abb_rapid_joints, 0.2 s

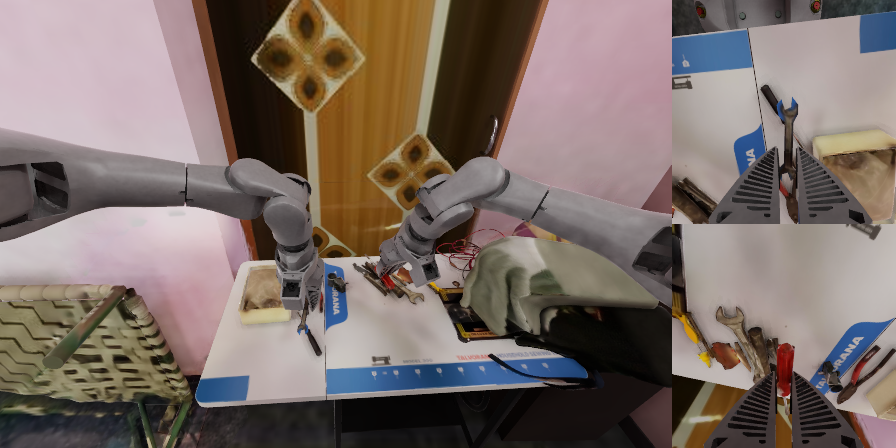R joints 15 -47 -69 -98 -63 57 51, 616 -108 104, 43 17 -89, -38 92 -1, 19. L joints -45 42 110 -106 23 -23 -65, 513 103 88, 20 -1 -98, 3 100 0, 22. Base. Camera 51 24 632, 84 1 -54, 0 -100 0
T_ROB_R: MoveAbsJ [15.3,-46.5,-68.8,-98.0,-63.1,57.1,51.0], vmax, fine, tool0;
T_ROB_R: g_MoveTo 18.7;
T_ROB_L: MoveAbsJ [-45.0,42.5,110.3,-105.8,22.6,-23.1,-65.2], vmax, fine, tool0;
T_ROB_L: g_MoveTo 22.4;
Set_base [0.0,0.0,0.0];

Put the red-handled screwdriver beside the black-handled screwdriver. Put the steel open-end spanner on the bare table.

T_ROB_R: MoveAbsJ [10.6,-43.7,-69.0,-108.6,-52.1,42.8,72.8], vmax, fine, tool0;
T_ROB_R: g_MoveTo 0.0;
T_ROB_L: MoveAbsJ [-45.7,51.4,112.3,-115.5,24.6,-20.4,-66.0], vmax, fine, tool0;
T_ROB_L: g_MoveTo 0.0;
